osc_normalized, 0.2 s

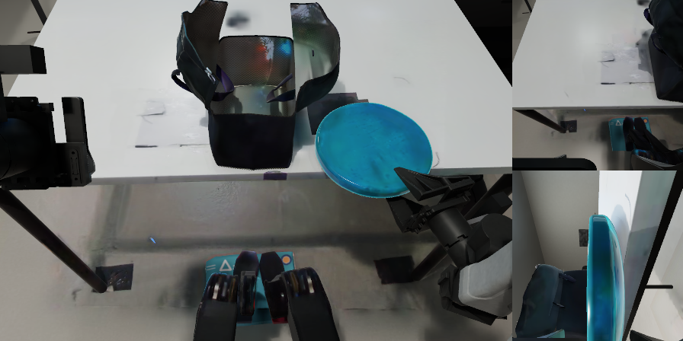R 419 -282 30, 96 26 -3, -3 -2 -100, 74. L 345 245 217, 74 -1 -67, -2 -100 -1, 74. Camera 47 5 611, 58 -4 -81, -5 -100 1

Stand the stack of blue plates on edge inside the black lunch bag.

[0.102, 0.028, -0.006, -0.003, -0.010, 0.001, -1.00, 0.000, 0.000, 0.000, 0.000, 0.000, 0.000, -1.00]
